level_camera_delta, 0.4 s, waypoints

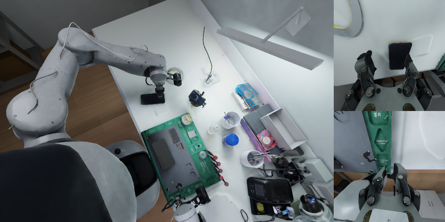R 67 860 -207, -3 100 4, 40 5 -92, 19. L -40 863 376, 0 100 0, 10 0 -99, 81. Camera 911, 0 96 28, 100 0 0

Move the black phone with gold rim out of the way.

R500500500500500500499 L453499464500501500507
